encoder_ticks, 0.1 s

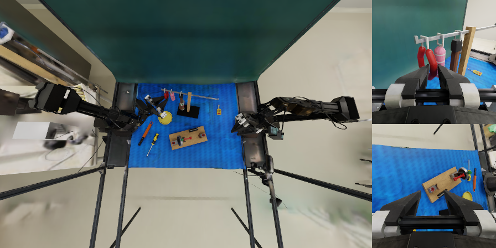R joints -2 -51 47 35 62 -97, -92 -252 270, -48 54 -69, 20 83 52, 44. L joints -10 -11 62 -61 -68 33, 111 127 231, 69 -72 1, -72 -69 0, 11. Camera -158 7 802, 20 0 -98, 1 -100 0
2026,1462,2588,2445,2749,940,44,1935,1919,2752,1360,1278,2427,11

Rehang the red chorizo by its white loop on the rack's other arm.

2026,1462,2588,2445,2749,940,45,1935,1919,2751,1360,1278,2427,0
